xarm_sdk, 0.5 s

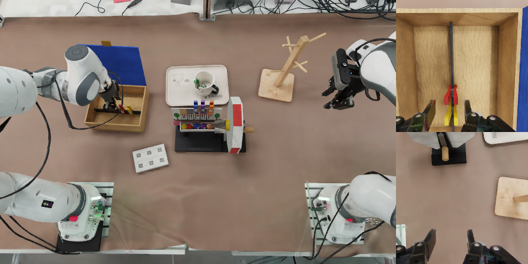R 328 -409 304, -5 22 -97, 99 -8 -7, 45. L 412 395 111, 0 -1 -100, 100 -7 0, 41. Camera -43 27 1046, 32 1 -95, 0 -100 -1
right.set_servo_cartesian([328.3, -408.8, 304.4, -176.0, -12.5, 84.5])
right.set_gripper_position(451)
left.set_servo_cartesian([411.8, 394.5, 111.4, -179.7, 0.3, 86.1])
left.set_gripper_position(411)

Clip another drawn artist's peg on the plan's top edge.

right.set_servo_cartesian([328.3, -409.0, 304.4, -176.0, -12.5, 84.5])
right.set_gripper_position(447)
left.set_servo_cartesian([409.9, 394.7, 94.0, -180.0, 0.3, 85.9])
left.set_gripper_position(413)
